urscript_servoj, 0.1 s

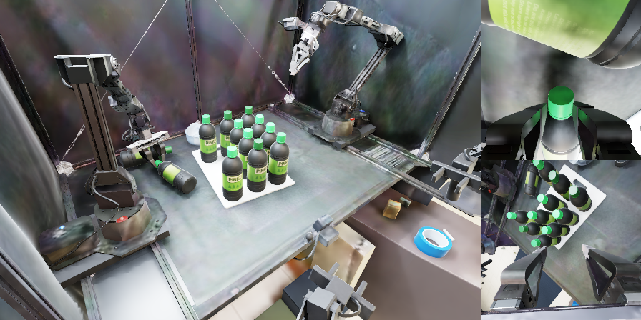R joints -10 -35 18 0 71 51, 46 -182 346, 9 57 -82, 52 -73 -44, 56. L joints 62 9 33 -16 62 -34, 219 293 48, -33 -8 -94, 25 -97 0, 28. Camera -570 479 604, 66 -47 -59, -58 -82 0
servoj([-0.1677, -0.6186, 0.3227, 0.0071, 1.2420, 0.8821]) # right
rq_move(40) # right
servoj([1.0766, 0.1653, 0.5830, -0.2743, 1.0832, -0.5946]) # left
rq_move(146) # left

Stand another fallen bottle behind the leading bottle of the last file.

servoj([1.0830, 0.0423, 0.4914, -0.2318, 1.2522, -0.6480]) # left
rq_move(255) # left
